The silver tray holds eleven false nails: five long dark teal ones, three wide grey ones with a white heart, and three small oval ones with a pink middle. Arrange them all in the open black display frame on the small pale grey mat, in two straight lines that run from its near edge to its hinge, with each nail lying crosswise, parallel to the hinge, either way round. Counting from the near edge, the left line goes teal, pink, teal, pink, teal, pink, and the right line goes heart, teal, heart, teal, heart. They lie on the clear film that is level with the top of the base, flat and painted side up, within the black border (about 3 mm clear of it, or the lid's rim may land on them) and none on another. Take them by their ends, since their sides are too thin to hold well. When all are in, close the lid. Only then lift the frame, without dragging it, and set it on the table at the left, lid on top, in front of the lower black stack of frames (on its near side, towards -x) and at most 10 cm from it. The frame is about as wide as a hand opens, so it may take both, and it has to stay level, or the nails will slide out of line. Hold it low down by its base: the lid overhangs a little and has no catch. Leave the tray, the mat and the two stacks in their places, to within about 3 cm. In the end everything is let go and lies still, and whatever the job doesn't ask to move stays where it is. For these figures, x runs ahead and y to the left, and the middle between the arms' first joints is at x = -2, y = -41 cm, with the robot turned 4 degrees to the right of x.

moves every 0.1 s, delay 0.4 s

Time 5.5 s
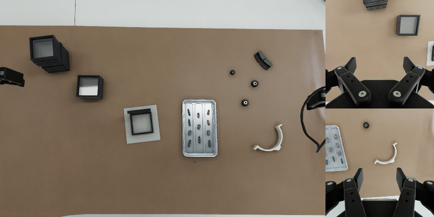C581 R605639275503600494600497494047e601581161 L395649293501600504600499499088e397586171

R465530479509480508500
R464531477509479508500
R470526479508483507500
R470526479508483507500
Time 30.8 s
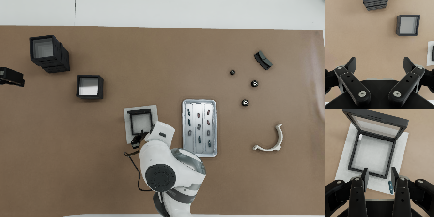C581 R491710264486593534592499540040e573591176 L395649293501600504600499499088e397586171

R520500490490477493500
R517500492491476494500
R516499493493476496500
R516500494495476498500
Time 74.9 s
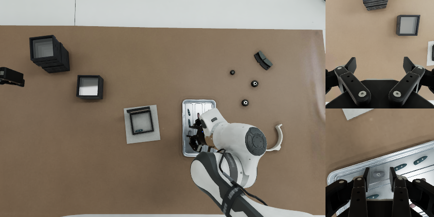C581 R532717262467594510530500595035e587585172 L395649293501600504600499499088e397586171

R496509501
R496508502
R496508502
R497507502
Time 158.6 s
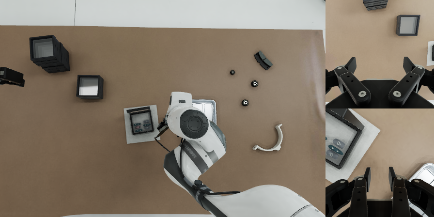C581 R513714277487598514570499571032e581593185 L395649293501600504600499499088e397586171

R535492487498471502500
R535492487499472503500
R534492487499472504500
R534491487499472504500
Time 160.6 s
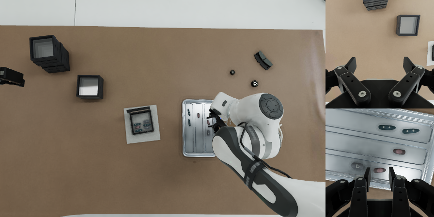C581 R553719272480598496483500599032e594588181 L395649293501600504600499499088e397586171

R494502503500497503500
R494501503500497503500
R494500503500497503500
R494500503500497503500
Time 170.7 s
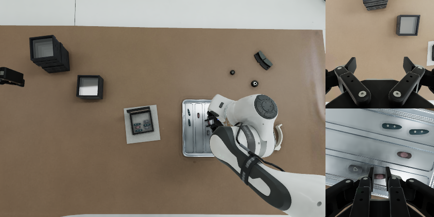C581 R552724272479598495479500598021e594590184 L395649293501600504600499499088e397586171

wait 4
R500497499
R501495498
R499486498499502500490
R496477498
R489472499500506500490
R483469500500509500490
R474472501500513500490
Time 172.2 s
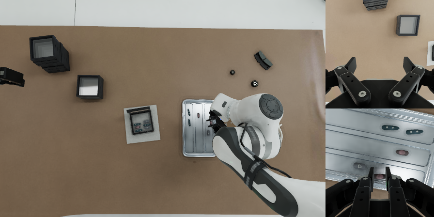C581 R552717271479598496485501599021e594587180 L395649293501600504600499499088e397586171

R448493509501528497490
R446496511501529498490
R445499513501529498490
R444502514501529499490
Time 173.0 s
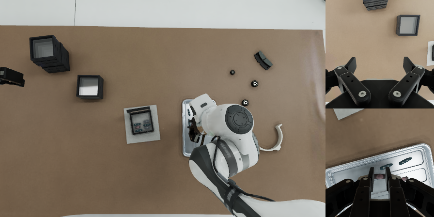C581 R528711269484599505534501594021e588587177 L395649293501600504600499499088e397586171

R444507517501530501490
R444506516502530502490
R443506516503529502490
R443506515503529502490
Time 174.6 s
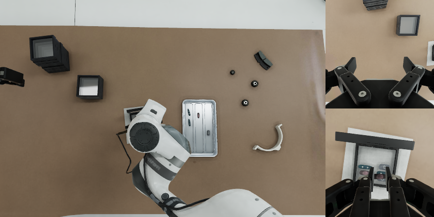C581 R484713273493598519596502526021e568599187 L395649293501600504600499499088e397586171

R484513508502505499490
R485514507502504499490
R485514507503504499490
R485511507503503499490
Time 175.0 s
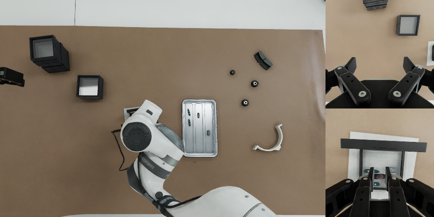C581 R481715273494598519598502521021e565601188 L395649293501600504600499499088e397586171

R485509507503503499490
R485506507503502500490
R486506508503502500490
R486506507503502500490
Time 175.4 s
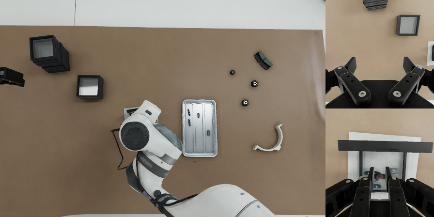C581 R481717273495598519598501519021e564602189 L395649293501600504600499499088e397586171

R486506507503502500490
R487506506
R490505505
R494503504
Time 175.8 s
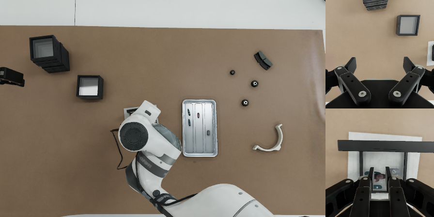C581 R481717273496598520598501518021e563603189 L395649293501600504600499499088e397586171

R498500503
R501498502
R502497500
R502498498
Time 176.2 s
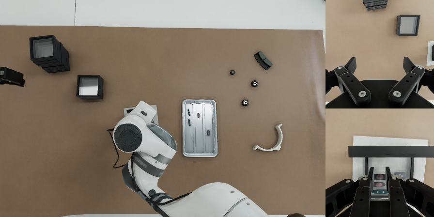C581 R477719274496598522599500517021e561605190 L395649293501600504600499499088e397586171

R502498498
R502498497
R502498497
R502498497
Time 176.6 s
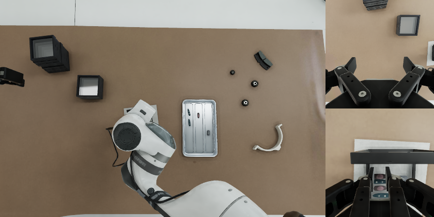C581 R477719275496597522599501517021e561606190 L395649293501600504600499499088e397586171

R502498497
R502498497
R502501497
R502504497
R502505497
R502507497
R501507498
R501506498
R501506499
R501505499
R500505500
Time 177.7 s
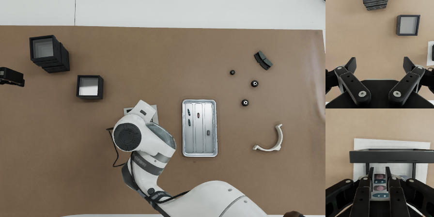C581 R477720275496597522599500517021e561606190 L395649293501600504600499499088e397586171

R500505500
R500505500
R500504500
R500504500
R500503501
R500502501
R499501501
R499501502
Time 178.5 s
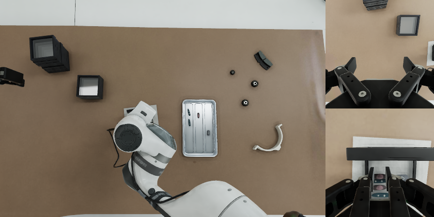C581 R477721275496597522599501517021e561606190 L395649293501600504600499499088e397586171

hold
hold
hold
hold
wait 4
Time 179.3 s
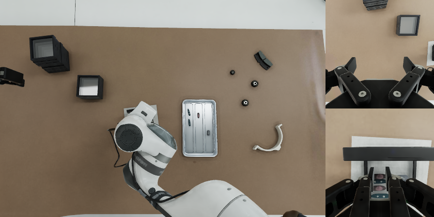C581 R478721275496597522599501517021e560606191 L395649293501600504600499499088e397586171

R498500502
R498501502
R498501502
R499501501
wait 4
R500500500499500499514
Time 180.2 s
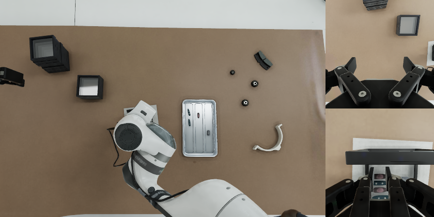C581 R477722275495597522599501517021e560607191 L395649293501600504600499499088e397586171

R500500500499500499507
R501499499499500499507
R501498499
R501496498
R501494498
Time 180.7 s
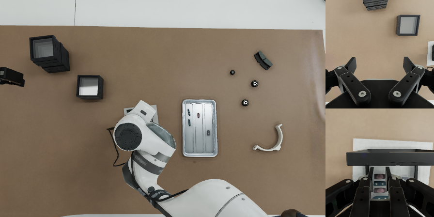C581 R477721276495597522599501517027e560607191 L395649293501600504600499499088e397586171

R502489497499499500500
R504484497499498500500
R509481495500495500500
R514478492500492499500
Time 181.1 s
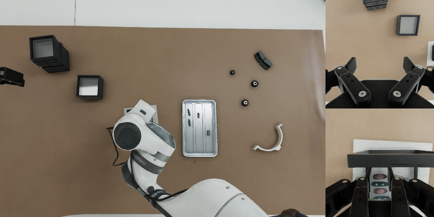C581 R477721276496597522599501516028e560607191 L395649293501600504600499499088e397586171

R520478489499488499511
R526480485499485499511
R534483482498481499511
R538486480497479499500
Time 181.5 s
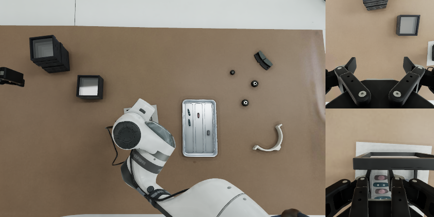C581 R476718277494597523598501519028e561606191 L395649293501600504600499499088e397586171

R540489479496476499500
R540492479495475500500
R540494480495474500500
R539495481496473501500
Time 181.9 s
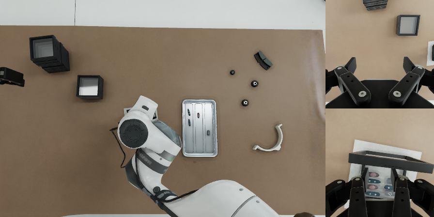C581 R482714277493597521594499535039e566603190 L395649293501600504600499499088e397586171

R539495482497473501500
R538495483497473501500
R538495484498474502500
R538494485499474503500
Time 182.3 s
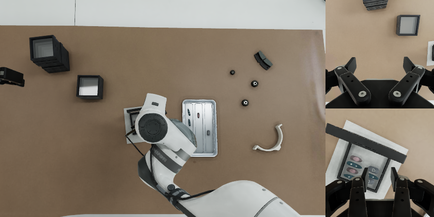C581 R492714276491598515581498558039e572598189 L395649293501600504600499499088e397586171

R538494486501474504500
R539494486502474505500
R539494486503474506500
R540494485503474507500
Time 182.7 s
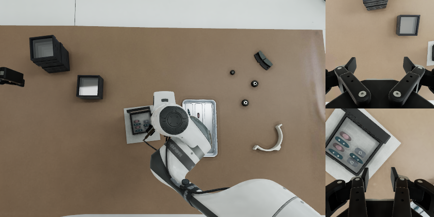C581 R502714275488599510562500578039e578596189 L395649293501600504600499499088e397586171

R541495486503474508500
R541495486503474508500
R540497487502476507500
R538499487502477507500
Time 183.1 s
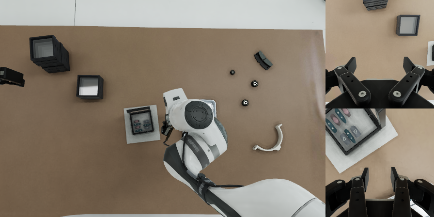C581 R511713276480598507538501592039e584593187 L395649293501600504600499499088e397586171

R533502486501480505500
R529505484500481504500
R520503483500488503500
R514505483500491503500
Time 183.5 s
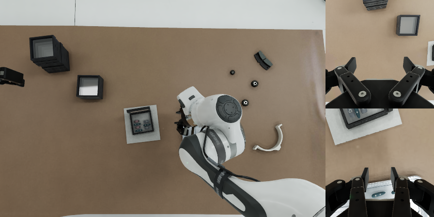C581 R522714277471596503513501599039e589591186 L395649293501600504600499499088e397586171

R511507484499493502500
R510508484499493502500
R509509486499495502500
R507510488499497502500
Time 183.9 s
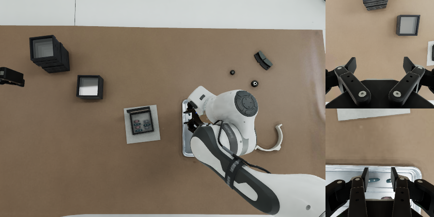C581 R528716276469595499497500600039e592591187 L395649293501600504600499499088e397586171

R506511489499498502500
R504512490499498502500
R504513491
R503511492
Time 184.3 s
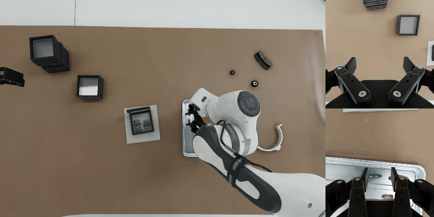C581 R530717275469595498492500600039e592591187 L395649293501600504600499499088e397586171

R503508493
R503505493
R503503494
R503503494
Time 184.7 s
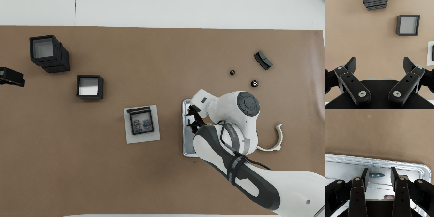C581 R531720274469595496490501599039e592592188 L395649293501600504600499499088e397586171

R503502494
R503501495
R502499496
R501497497
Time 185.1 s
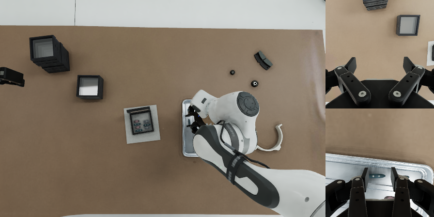C581 R531721274468595496490501599039e592592188 L395649293501600504600499499088e397586171

R501496498
R501496498
R501496499
R501497499
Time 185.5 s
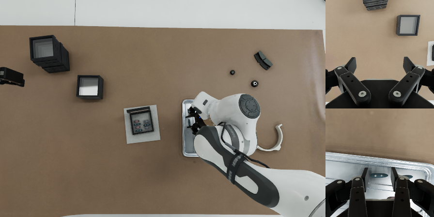C581 R531722273467594496490501599039e593592188 L395649293501600504600499499088e397586171

R501498499
hold
hold
hold
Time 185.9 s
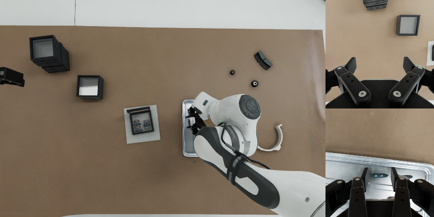C581 R531721273467594496490500599039e593592188 L395649293501600504600499499088e397586171

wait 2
R500504500500500497500
R500507500500500494500
R500507500500500493500
R499509500500500494500
R500510501500500495500
R502510503500501496500
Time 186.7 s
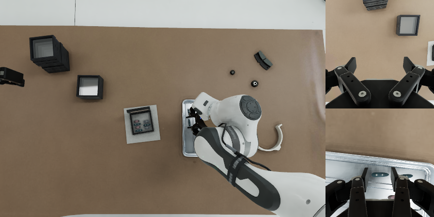C581 R532721272468595497489500599039e592591187 L395649293501600504600499499088e397586171

R503511504500501496500
R502510505500501497500
R501510505500501497500
R500509505500501497500
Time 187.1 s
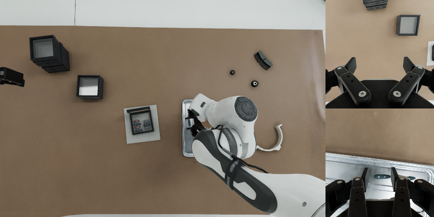C581 R531722271470595496489501599039e592591187 L395649293501600504600499499088e397586171

R500509505500501497500
R500509505500501497500
R500509505500500497500
R499509505
R498507505
R497504506
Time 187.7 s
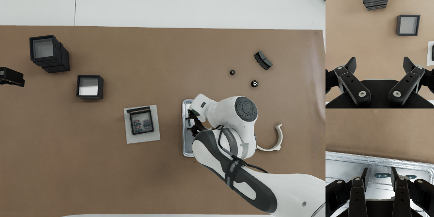C581 R532722271471596496489501599039e592591187 L395649293501600504600499499088e397586171

R497501506
R498501505
R498501503
hold
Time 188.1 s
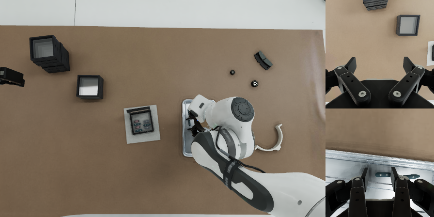C581 R532724271474596496489501599039e591592188 L395649293501600504600499499088e397586171

hold
hold
hold
R500500499500500500461
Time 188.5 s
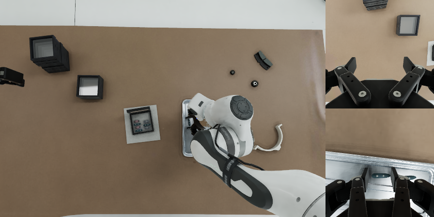C581 R531724272473596496489501599039e591593189 L395649293501600504600499499088e397586171

R500500499500500500461
R500500499500500500462
R501501497500500500472
R501500498500500500472
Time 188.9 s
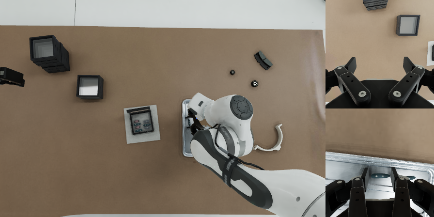C581 R531724273473596496489501599039e591593189 L395649293501600504600499499088e397586171

R501500498500500500472
R501500498
R501500498
R501500498
R501500498
R501501498
R501500498
R501500498
R501501498
R501500498
R501500498
R501500498
R501500498
R501500498
R501500498
R501500498
R501500498
R501500498
R501498498
R501496498
R499487498500501500490
R498478499500502500490
R494472499500505500490
R491466499500508500490
R486464499500511499490
R482466499500514499490
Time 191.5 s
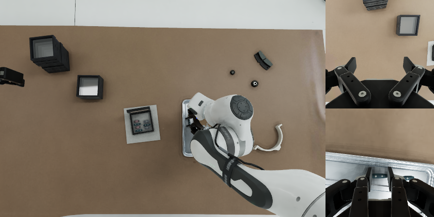C581 R531724273473596497490500599028e591592189 L395649293501600504600499499088e397586171

R477470498499517498490
R475475499499520496490
R473480501500522495490
R470483504500524494490
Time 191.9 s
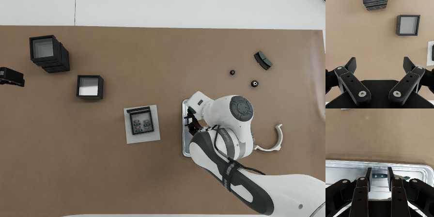C581 R528719273473596500500500600028e590591186 L395649293501600504600499499088e397586171

R468485506500525495490
R467487508500526495490
R467489510500526496490
R467491511500526496490
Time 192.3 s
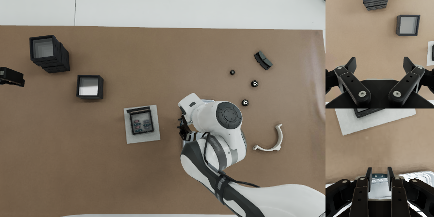C581 R520716270477597503521502598028e587590184 L395649293501600504600499499088e397586171

R466493512499526498490
R466495513499526499490
R466495514500527500490
R466495515501527500490
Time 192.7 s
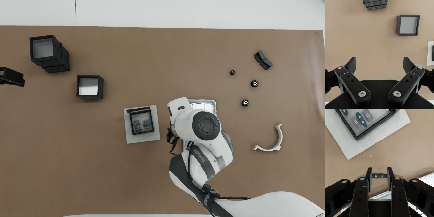C581 R510714268483598508547501588028e583591183 L395649293501600504600499499088e397586171

R465494516502527501490
R464493517503526501490
R463493520505526502490
R463494522506526502490
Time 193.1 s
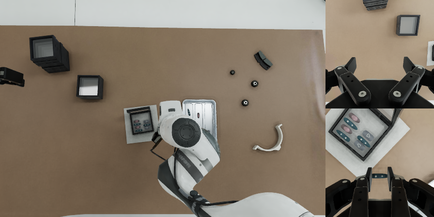C581 R501714268486598512569502572028e579593184 L395649293501600504600499499088e397586171

R463495524506525502490
R463497526506524502490
R472496524504517501490
R476498525503515500490
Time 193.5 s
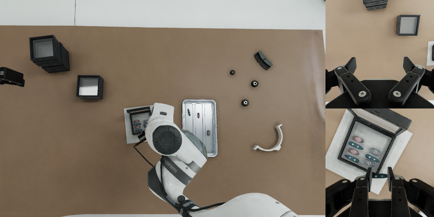C581 R492714268488598518586501551028e574595185 L395649293501600504600499499088e397586171

R479499525503514500490
R484497523503512499490
R484498521503510499490
R486499519502508498490
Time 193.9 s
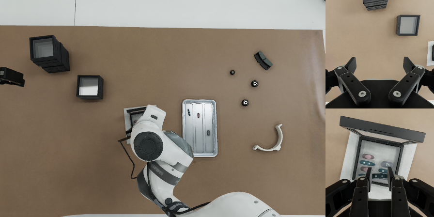C581 R484715270490597523594502533028e568598186 L395649293501600504600499499088e397586171

R487499519502507498490
R490497518502506498490
R491498517503505498490
R492499516503504498490
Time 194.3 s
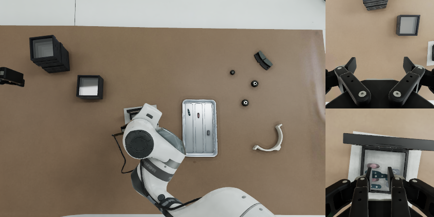C581 R480717273492597524597502523028e565601188 L395649293501600504600499499088e397586171

R493500515502503498490
R493499515502503499490
R494497515502502499490
R494494514503502499490
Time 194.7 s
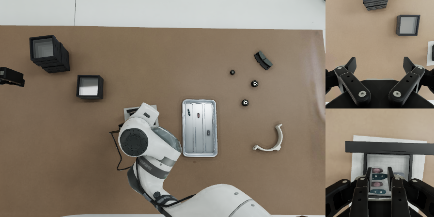C581 R479719274493597525598502519028e563603189 L395649293501600504600499499088e397586171

R494492514503502499490
R494491514503502499490
R494491514503501499490
R495493511
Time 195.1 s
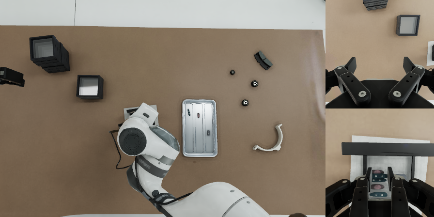C581 R478721274494597524598502518028e562605190 L395649293501600504600499499088e397586171

R497496507
R498499504
hold
hold
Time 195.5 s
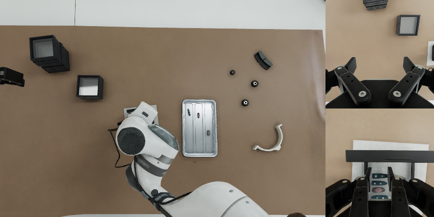C581 R477719277494596526598501517028e561605190 L395649293501600504600499499088e397586171

hold
R502499499
R501499499
R501499499
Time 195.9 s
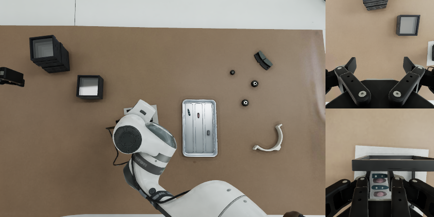C581 R476719278495596527599500517028e560606190 L395649293501600504600499499088e397586171

R501499499
R501499499
R501499499
R501499499
R501502498
R501504497
R501506497
R501507497
R501508497
R501508498
R501507498
R500506498
R500505498
R500504498
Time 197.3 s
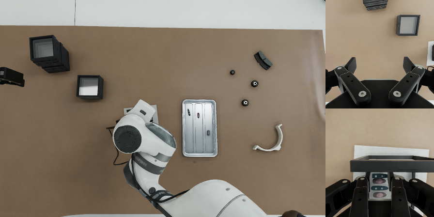C581 R477720278495596527599500517028e560606191 L395649293501600504600499499088e397586171

R500504498
R500504499
R499503499
hold
hold
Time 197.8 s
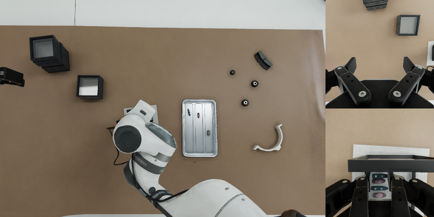C581 R477721278496596526599500517028e560607191 L395649293501600504600499499088e397586171

hold
hold
R500499501
R500499502
